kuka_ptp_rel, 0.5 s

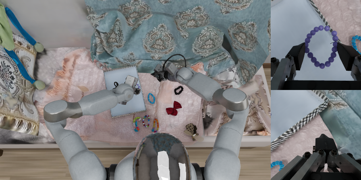R joints 9 63 -80 56 72 -7 -21, 659 -38 86, 39 59 -71, 84 -55 0, 0. L joints -4 -55 67 -90 -102 27 -41, 560 77 90, 47 -17 -87, -37 -93 -1, 57. Camera -25 53 1427, 39 1 -92, 0 -100 -1

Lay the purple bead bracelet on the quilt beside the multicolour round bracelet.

L: PTP_REL {A1 8.54, A2 -12.17, A3 -1.68, A4 -7.71, A5 -5.91, A6 -15.20, A7 -28.37}
L: GRIP(16.3)
